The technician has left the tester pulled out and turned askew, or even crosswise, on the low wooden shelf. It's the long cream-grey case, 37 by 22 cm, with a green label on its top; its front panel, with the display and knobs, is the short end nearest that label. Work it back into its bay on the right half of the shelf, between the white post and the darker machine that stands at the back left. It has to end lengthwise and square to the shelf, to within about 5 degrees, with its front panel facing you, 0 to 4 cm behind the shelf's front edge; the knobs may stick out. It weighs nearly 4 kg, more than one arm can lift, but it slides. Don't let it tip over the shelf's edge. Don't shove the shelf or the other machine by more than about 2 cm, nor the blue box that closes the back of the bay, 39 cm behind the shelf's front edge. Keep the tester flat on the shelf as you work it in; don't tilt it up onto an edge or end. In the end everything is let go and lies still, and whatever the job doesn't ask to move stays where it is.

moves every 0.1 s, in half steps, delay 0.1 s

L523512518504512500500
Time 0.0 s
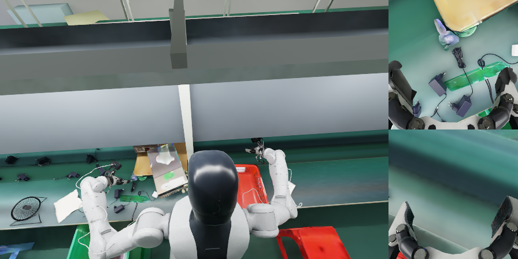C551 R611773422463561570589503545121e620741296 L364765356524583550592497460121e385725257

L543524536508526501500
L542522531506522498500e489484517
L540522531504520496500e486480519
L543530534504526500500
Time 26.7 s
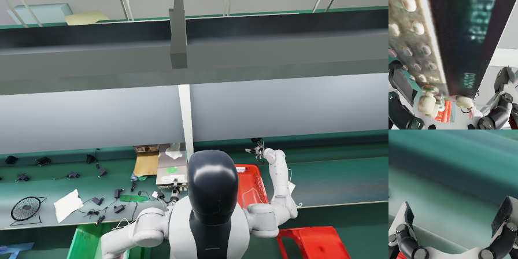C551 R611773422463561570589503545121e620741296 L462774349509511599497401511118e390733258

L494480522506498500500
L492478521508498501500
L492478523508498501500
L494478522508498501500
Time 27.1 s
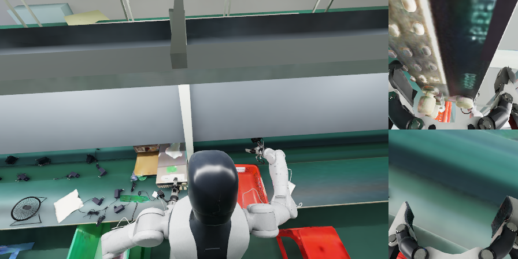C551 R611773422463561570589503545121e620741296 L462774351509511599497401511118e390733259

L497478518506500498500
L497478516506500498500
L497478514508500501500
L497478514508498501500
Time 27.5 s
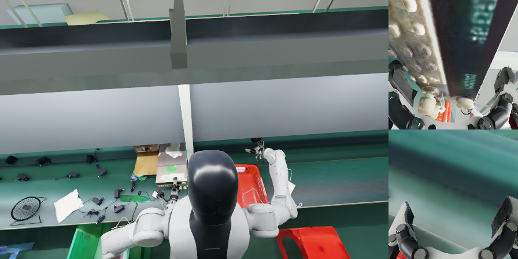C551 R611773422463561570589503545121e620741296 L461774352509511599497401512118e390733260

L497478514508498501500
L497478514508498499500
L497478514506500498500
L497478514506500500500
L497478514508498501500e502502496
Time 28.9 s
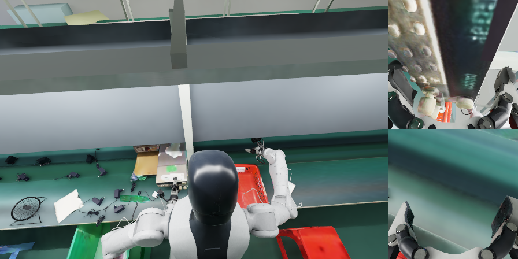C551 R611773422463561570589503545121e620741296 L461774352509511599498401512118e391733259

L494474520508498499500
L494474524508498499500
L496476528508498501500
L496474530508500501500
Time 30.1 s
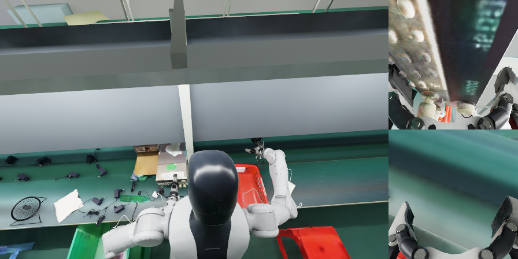C551 R611773422463561570589503545121e620741296 L461775358509512599497401512119e391734261

L494472530508498499500
L494470530510498499500
L496470530510500499500
L496470530508500499500
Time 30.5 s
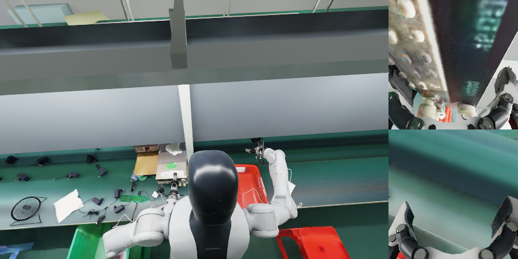C551 R611773422463561570589503545121e620741296 L461775360509512599497401512119e391735262

L494470530508498501500
L494470530510498501500
L496470530510498499500
L496470530510498499500
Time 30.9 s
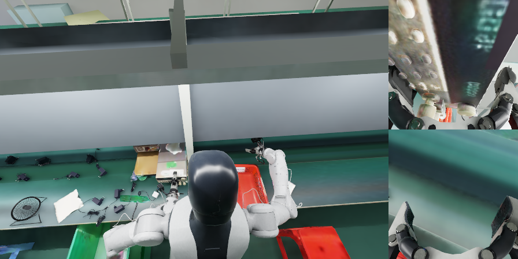C551 R611773422463561570589503545121e620741296 L460775363509512599498401513119e392736263

L496470530508500499500
L496470530508500499500
L494470530510498501500e506506502
L494470530510498501500
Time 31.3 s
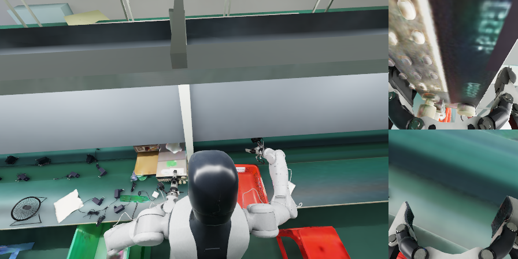C551 R611773422463561570589503545121e620741296 L460775365509512599497401513119e392736264

L494470528510498499500
L494470528508498499500
L496470530508498499500
L496470526510500499500
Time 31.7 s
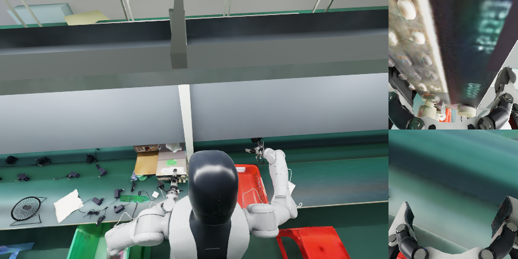C551 R611773422463561570589503545121e620741296 L460775368509512599497401513119e393737264

L494468524510500499500
L494468526508498499500
L494470524508498501500
L494468522510498501500
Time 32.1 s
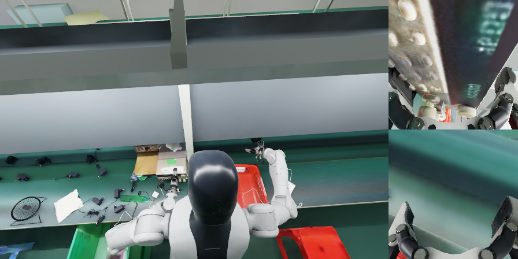C551 R611773422463561570589503545121e620741296 L460775369509513599497401513119e393738265

L497468518510498499500
L497468518510498499500
L497468518510500499500
L497468516510500499500
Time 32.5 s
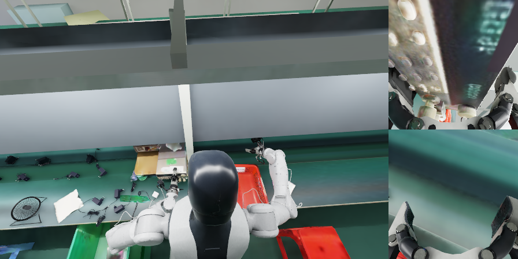C551 R611773422463561570589503545121e620741296 L460775370509512599497401513119e393738265

L495468516508498501500
L495468516508498501500
L495468516510498499500
L495468516510498499500
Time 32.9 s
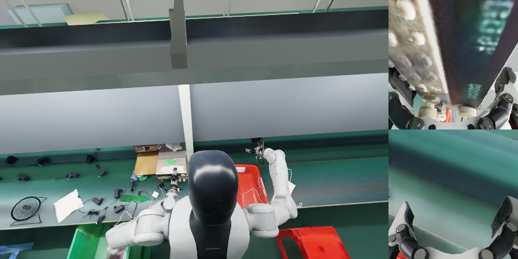C551 R611773422463561570589503545121e620741296 L460775370509512599498401513119e393738265

L497468516510498499500
L497468516508500499500
L497468516508500499500
L497468516510498499500
L497468516510498499500
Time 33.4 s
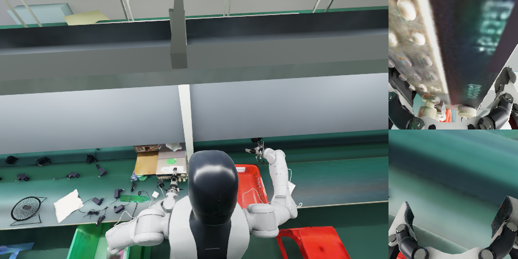C551 R611773422463561570589503545121e620741296 L460775370509513599497401513119e393738265

L497468516510498499500
L497468516510500499500
L497468514510500499500
L497476508508500499500
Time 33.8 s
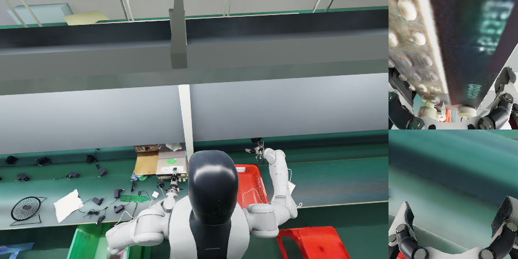C551 R611773422463561570589503545121e620741296 L460775370509512599497401512119e393738265

L498484502508498501500
L500492498508498501500
L500502494506498498500
L503502484
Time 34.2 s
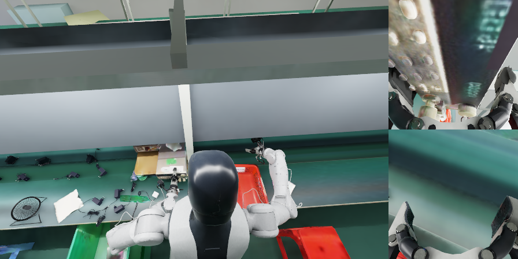C551 R611773422463561570589503545121e620741296 L459775369508509599497400509119e394738265

L506504474
L511504467
L513506463
L520506476
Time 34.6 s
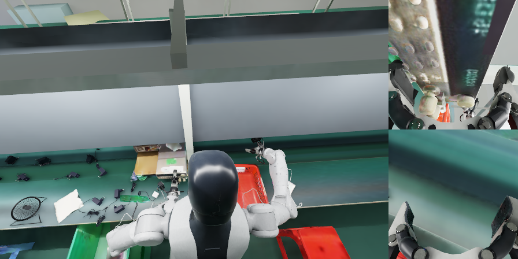C551 R611773422463561570589503545121e620741296 L460774366508506599497400507116e394739263

L525508488
L516498495
L504490500
L498488502
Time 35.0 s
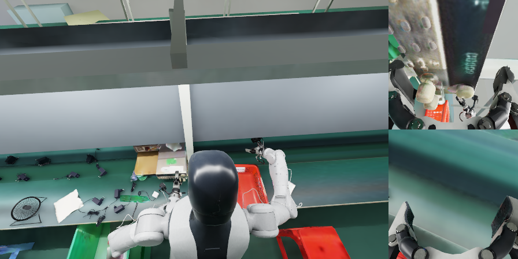C551 R611773422463561570589503545121e620741296 L464774364508507599497400507115e395740262

L498482504
L497478508
L497472510
L497472514
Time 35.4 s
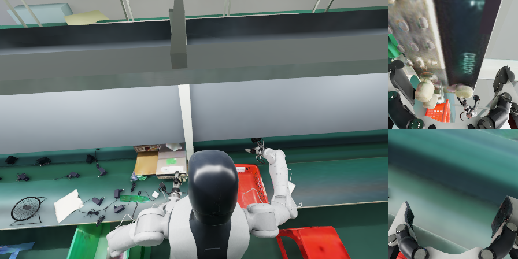C551 R611773422463561570589503545121e620741296 L464773364508510599498401511116e395739262

L497474516506500498500e502502496
L496474520506500498500e504504496
L492474521506498498500
L492474525508496499500
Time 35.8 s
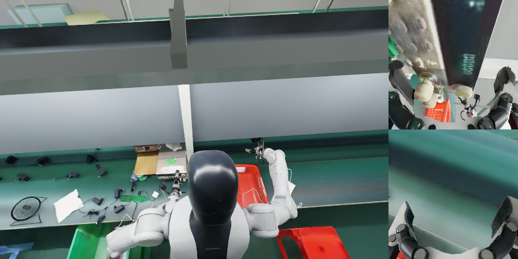C551 R611773422463561570589503545121e620741296 L464773364510512599498401512118e395739262

L490472527508496499500
L490474529508496501500
L488472529508496501500
L487472531508496499500
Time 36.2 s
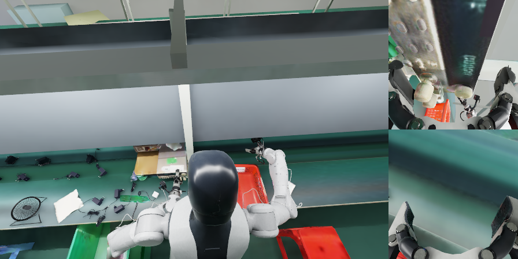C551 R611773422463561570589503545121e620741296 L465774366510512599497401512118e395740263

L487472531508496499500
L487472531510496501500
L486472529510496501500
L500500500500500500500
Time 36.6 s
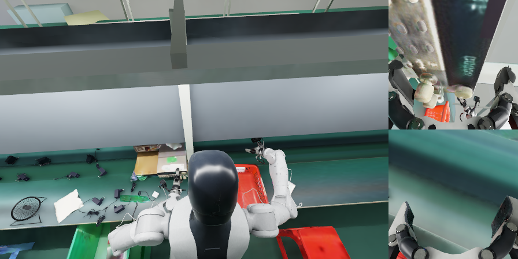C551 R611773422463561570589503545121e620741296 L465774368510512599497401512118e396740263

hold
L501500492
L501500492
L501500492
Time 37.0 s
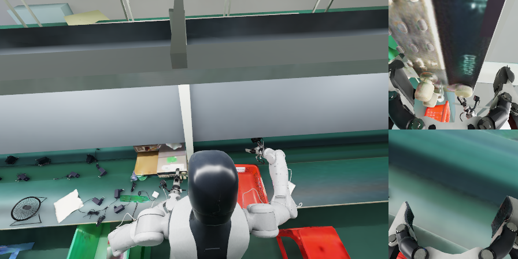C551 R611773422463561570589503545121e620741296 L465774368510512599497401512116e396740263

L500502494
L500502496
L500502496
L500502496
L500502496
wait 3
L498498502502500500500
L496492504504498500500
L496488506506498500500
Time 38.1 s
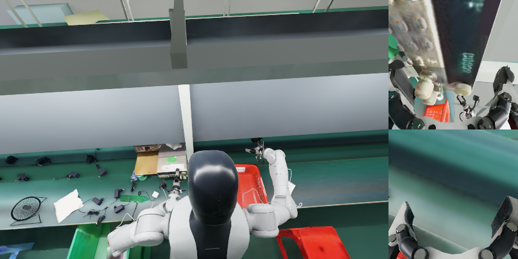C551 R611773422463561570589503545121e620741296 L465773367510511599497401511116e396740263

L493486509506496500500
L493486513504496500500
L495486516
L495486518
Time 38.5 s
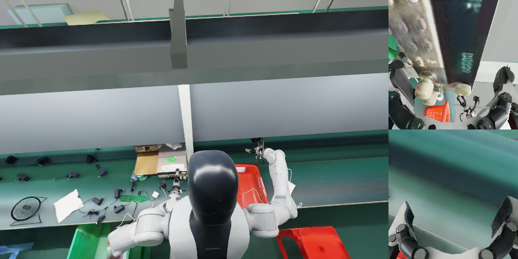C551 R611773422463561570589503545121e620741296 L464773367509511599498401511116e396740263

L494486520
L494486522506498498500
L494484524506498498500
L492482523
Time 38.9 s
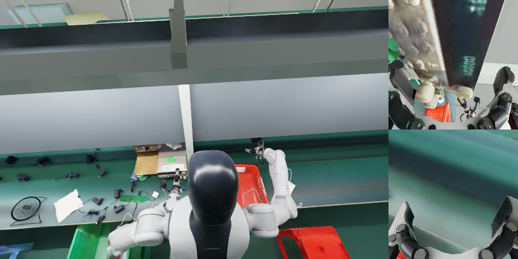C551 R611773422463561570589503545121e620741296 L464774368509511599498401511116e396741264

L492482525
L492480527506498500500
L490478527506498498500
L490476529508498499500
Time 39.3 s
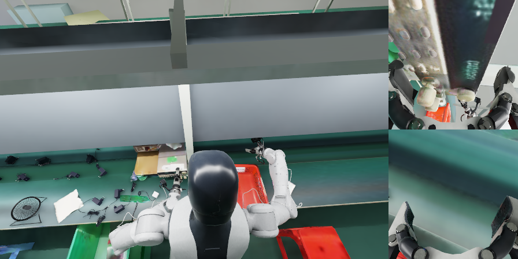C551 R611773422463561570589503545121e620741296 L465775370510512599498401512117e397741264

L487476531508498501500
L500500500500500500500
L500500500
L498496502
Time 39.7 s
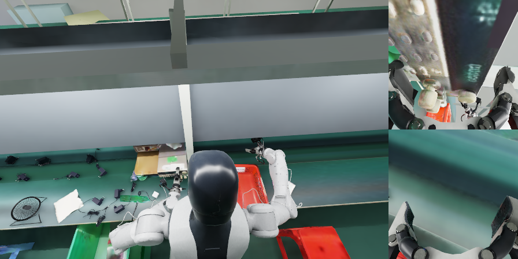C551 R611773422463561570589503545121e620741296 L465775370510512599498401512116e397741265

L498496504
L500496504
L500498504
L500498504
L498496504
L498498504
L500498504
L500496504
L498496502
L498498502
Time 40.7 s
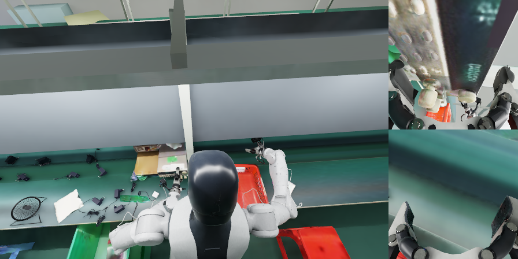C551 R611773422463561570589503545121e620741296 L465775370511513599498401513116e396741265

hold
L500496502
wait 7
L494494496506498500500
L489490489510496499500
L489486491508496499500
L493486493
L492482497
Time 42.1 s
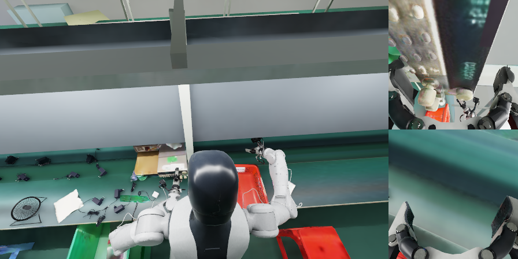C551 R611773422463561570589503545121e620741296 L463774369509508599497400509116e396741264

L494478502
L496478506
L495474508
L495476510506498498500
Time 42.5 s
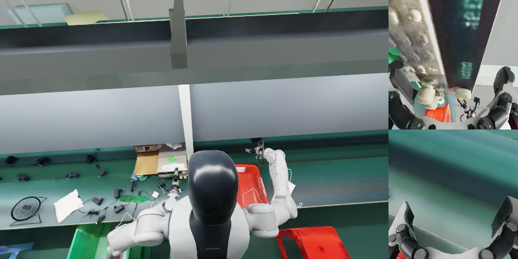C551 R611773422463561570589503545121e620741296 L463773368509510599498401510116e395740264

L495478514506498498500
L495478516506498498500
L495478518506498498500
L492476519508498497500
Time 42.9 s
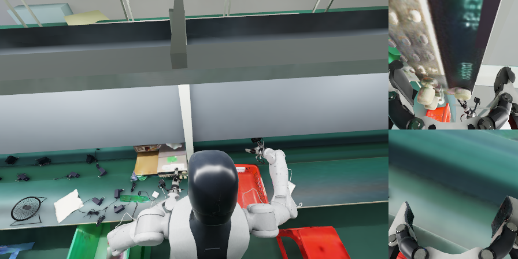C551 R611773422463561570589503545121e620741296 L463773369509511599498401511117e395739264

L490476521508498499500
L490476521506496498500
L488476521506496498500
L488476521508496499500
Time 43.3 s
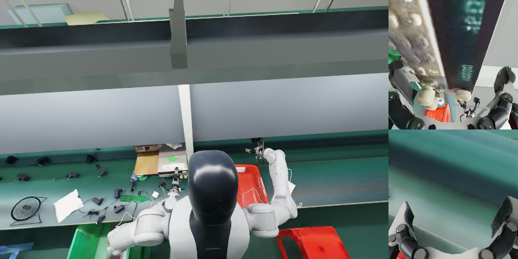C551 R611773422463561570589503545121e620741296 L463773370509511599497401512118e395740264

L490474521508498499500
L494476520506498498500
L500500500500500500500
L500500500
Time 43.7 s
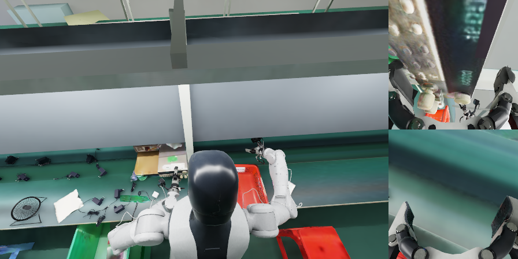C551 R611773422463561570589503545121e620741296 L462773371509511599498401511117e395740265

L503502490
L503502490
L503502492
L502504494
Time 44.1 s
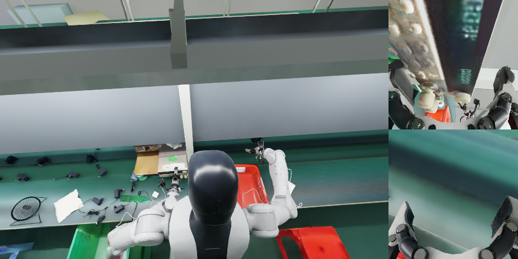C551 R611773422463561570589503545121e620741296 L462773370508510599498401510116e395740264

L502504494
L504504494
L504504494
L502502494
L502502494
L502502496
hold
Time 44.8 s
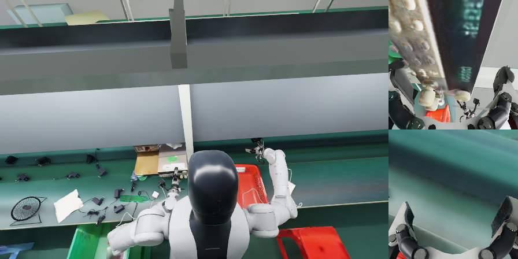C551 R611773422463561570589503545121e620741296 L462773370509510599498401510116e395740264

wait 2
L498498502
L498492506502500498500
L497490508
L495490510504498498500
L495490512
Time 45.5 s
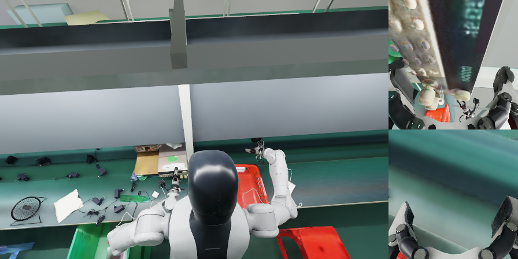C551 R611773422463561570589503545121e620741296 L462773370509510599497401511115e395740264

L493490513
L493490513
L495490514
L495490514
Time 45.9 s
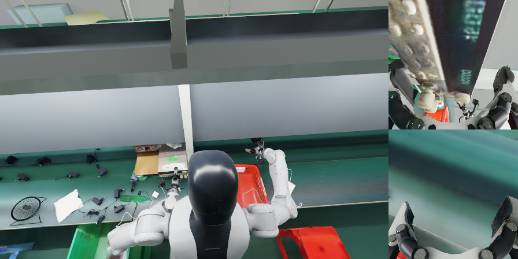C551 R611773422463561570589503545121e620741296 L461773370508510599497401510116e395740264

L493490515
L493490515
L491488517
L491488515
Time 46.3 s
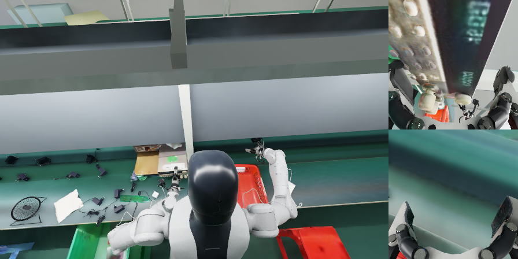C551 R611773422463561570589503545121e620741296 L462774371509511599496401511116e395740265

L491486513
L491486513
L491486513
L493486511
L493486511
L491486513
L491486513
L493486511
L493486511
L491486513
L491486513
L493486511
L491484515
L490482519
L490482521
L488480521
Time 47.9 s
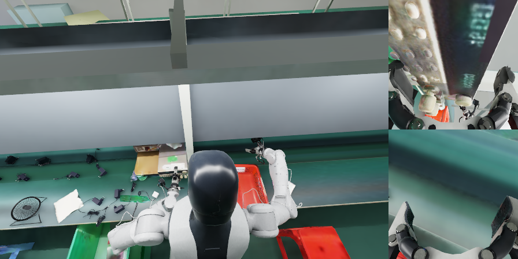C551 R611773422463561570589503545121e620741296 L461774372509511599496401512117e395740265

L488480523506498500500
L488478525506498500500
L488478527508498501500
L488476525508498501500
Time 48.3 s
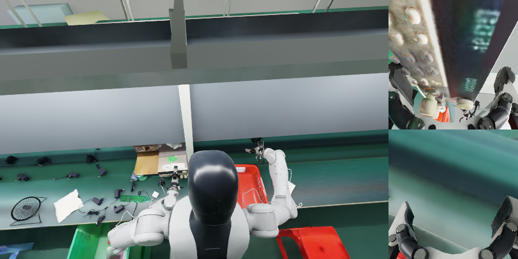C551 R611773422463561570589503545121e620741296 L461775373509512599497401513117e395740266

L488474527508498501500
L488474527506498500500
L488474529508498501500
L488472529508498501500
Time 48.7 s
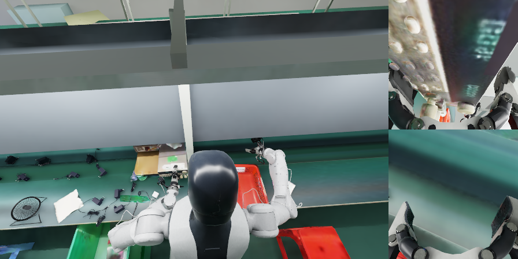C551 R611773422463561570589503545121e620741296 L461775375510513599497401513118e395740267

L485470531508498501500
L485470533510498501500
L485468533510496499500
L485466533510496499500
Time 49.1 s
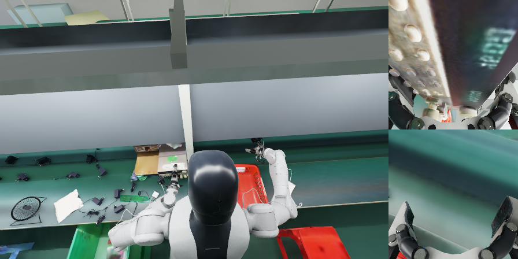C551 R611773422463561570589503545121e620741296 L460776376510514599497401514118e395740268

L487464533510498499500
L487464535510498501500
L485464535510496501500
L485464535510496499500
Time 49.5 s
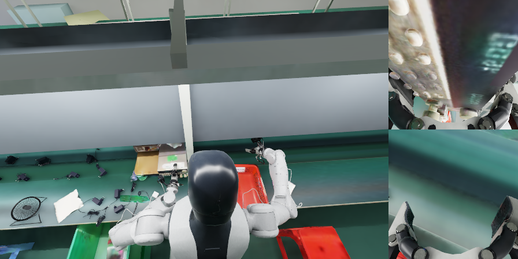C551 R611773422463561570589503545121e620741296 L460776378510514599497401514118e396741268

L483464531510496499500
L484464529510496499500
L484464527510496501500
L484464527510496501500
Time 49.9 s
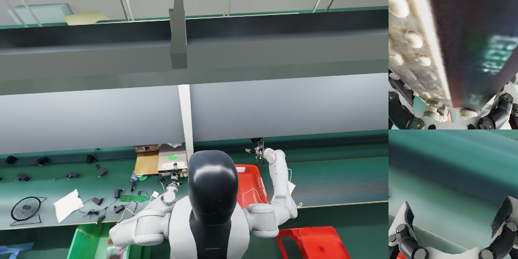C551 R611773422463561570589503545121e620741296 L460776379510514599497401514119e396741269

L484464525510496501500
L484464525512496501500
L484464525512496501500
L484464525510496499500
L484464525510496499500
L484464525510496501500
L484464525510496501500
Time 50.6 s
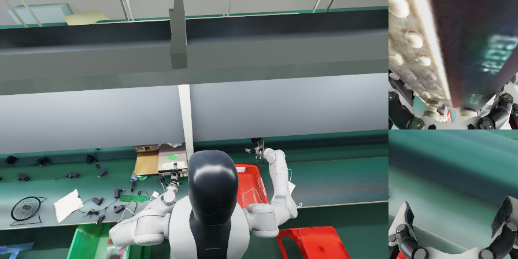C551 R611773422463561570589503545121e620741296 L460776379510514599497401514119e396741269

L486464525510496501500
L486464525510496501500
L500500500500500500500
hold
L500494494
L500494496
L500494500
L498496502
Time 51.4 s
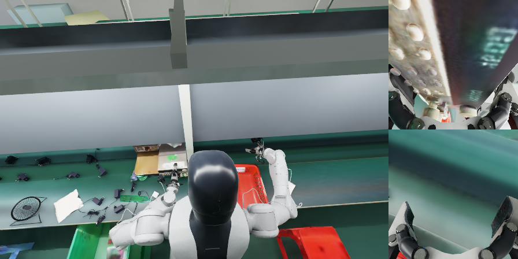C551 R611773422463561570589503545121e620741296 L460776379510514599497401514116e396741268

L498496502
L498496502
L498496502
L498496502
L498496502
L498496502
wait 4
L498496494504498500500
L495494484508498501500
L498496480508498501500
L498498478506498500500
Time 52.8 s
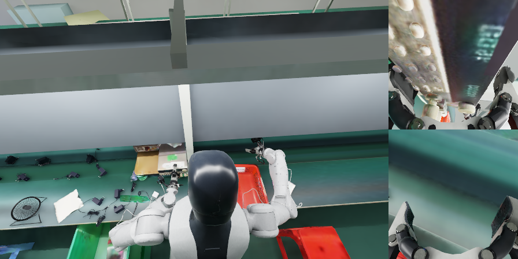C551 R611773422463561570589503545121e620741296 L459775377509510599497401510116e396741267

L501494486
L502490494
L504486500
L504480502
